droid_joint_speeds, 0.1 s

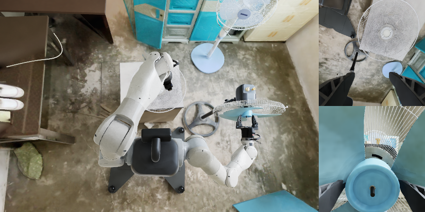R joints -133 -51 131 -61 68 -32 54, 236 -652 229, 99 -8 7, -8 -100 2, 81. L joints -85 -101 62 -87 54 -43 59, 360 -69 541, 18 -22 -96, 92 38 8, 55. Camera -23 39 1409, 27 -7 -96, -3 -100 7

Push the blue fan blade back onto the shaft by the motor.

[-0.01, 0.00, 0.00, -0.03, -0.02, -0.01, -0.04, 0.00, 0.00, 0.00, 0.00, 0.00, 0.00, 0.00, 0.00, 0.33]
